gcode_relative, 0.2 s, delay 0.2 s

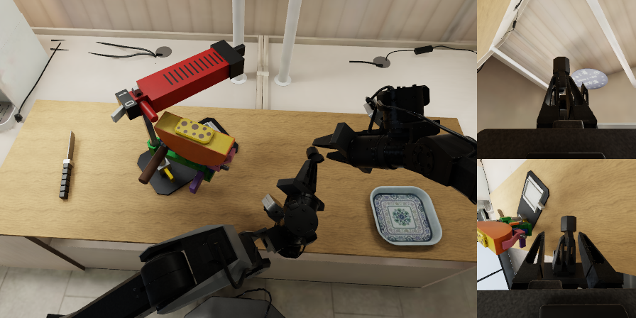R 413 -154 233, 45 53 -72, -14 -75 -65, 41. L 398 -134 194, 96 -28 3, 19 70 69, 8. Camera 40 -6 774, 53 4 -85, 7 -100 0

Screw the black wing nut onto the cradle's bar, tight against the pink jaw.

T1 G91 G1 X0.0 Y0.0 Z0.0 A0.0 B0.0 C0.0 S41.8
T2 G91 G1 X2.8 Y2.3 Z2.6 A-1.1 B-0.8 C0.3 S0.0
